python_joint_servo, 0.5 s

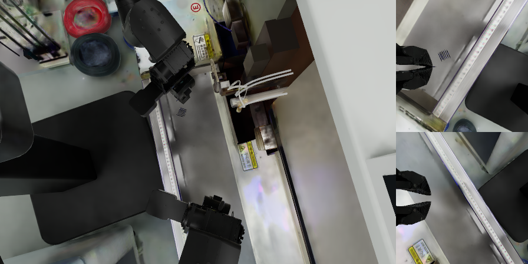R joints -6 -74 37 -119 37 -9 67, 281 -324 128, 1 0 -100, 63 78 0, 14. L joints -69 21 -115 -100 -19 25 -60, 313 6 49, -1 -1 -100, -44 90 -1, 0. Camera 280 -243 887, 6 15 -99, 94 -34 0
right.servo_j([-0.099, -1.288, 0.648, -2.080, 0.648, -0.160, 1.178])
right.gripper.move(0.014)
left.servo_j([-1.201, 0.370, -2.009, -1.738, -0.336, 0.434, -1.052])
left.gripper.move(0.000)

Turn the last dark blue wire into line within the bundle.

right.gripper.move(0.015)
left.servo_j([-1.352, 0.240, -2.105, -1.515, -0.554, -0.335, -0.938])
